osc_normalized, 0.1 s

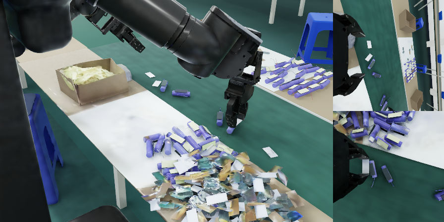R 492 -186 38, -1 0 -100, 95 30 0, 46. L 424 262 151, 66 -17 -73, -24 -97 0, 105. Camera -246 -875 655, 49 71 -51, 82 -57 0

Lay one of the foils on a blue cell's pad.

[0.003, 0.021, -0.006, 0.002, 0.004, 0.061, 0.27, 0.000, 0.000, 0.000, 0.000, 0.000, 0.000, -0.96]
